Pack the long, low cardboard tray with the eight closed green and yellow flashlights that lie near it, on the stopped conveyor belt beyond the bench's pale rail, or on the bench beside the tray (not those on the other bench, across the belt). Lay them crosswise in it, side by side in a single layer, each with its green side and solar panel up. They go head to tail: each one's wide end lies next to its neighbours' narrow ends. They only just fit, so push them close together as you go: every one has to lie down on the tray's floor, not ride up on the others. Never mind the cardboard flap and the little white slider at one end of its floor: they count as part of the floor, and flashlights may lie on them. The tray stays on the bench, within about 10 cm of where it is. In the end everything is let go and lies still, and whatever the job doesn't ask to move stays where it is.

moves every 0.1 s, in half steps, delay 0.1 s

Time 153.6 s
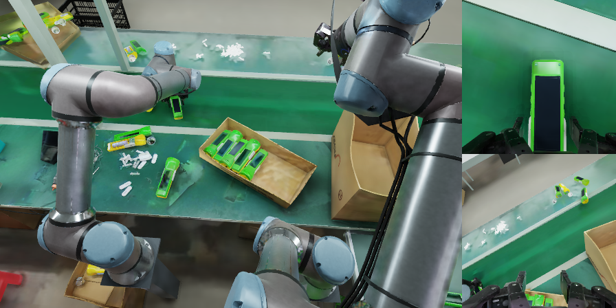C555 R565598390504576564584532456049 L437732483500600500403500476063

L500506500
L502504499
L502502499
L502502499
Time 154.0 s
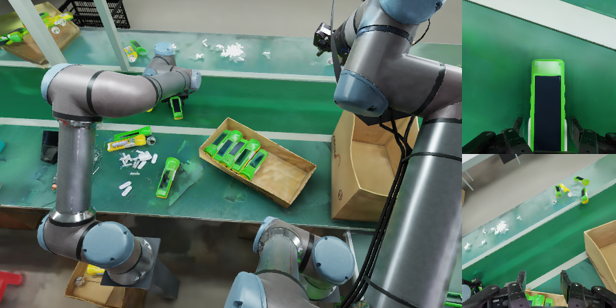C555 R565598390504576564584532456049 L437733483500600500403500476063

hold
L501502497500500500460
L499502498500500500460
L499500498500500500460
hold
